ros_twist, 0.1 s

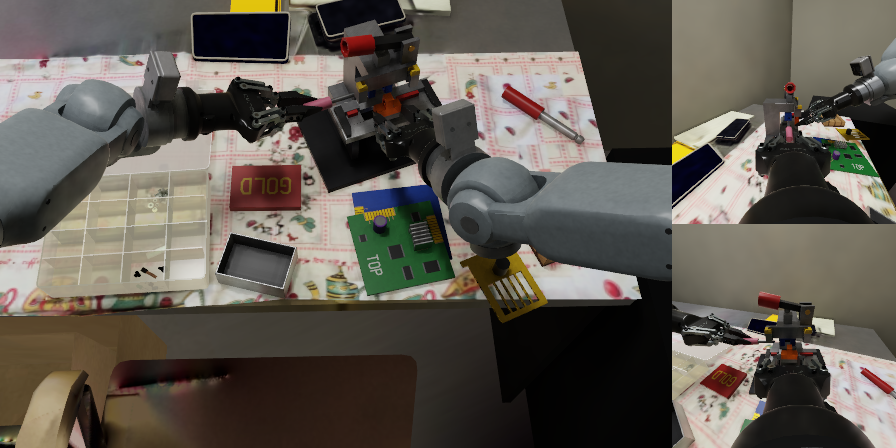R 699 -104 110, 83 26 -50, 29 -96 -1, 38. L 699 3 135, 28 -90 -34, -95 -30 0, 16. Camera 111 13 876, 47 -3 -88, -7 -100 0

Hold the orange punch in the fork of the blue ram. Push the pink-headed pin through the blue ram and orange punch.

right_twist: {linear: {x: 0.027, y: 0.013, z: 0.001}, angular: {x: 0.00, y: 0.00, z: 0.00}}
right_gripper: {position: 0.000}
left_twist: {linear: {x: 0.004, y: -0.009, z: 0.005}, angular: {x: 0.00, y: 0.00, z: 0.00}}
left_gripper: {position: 0.000}
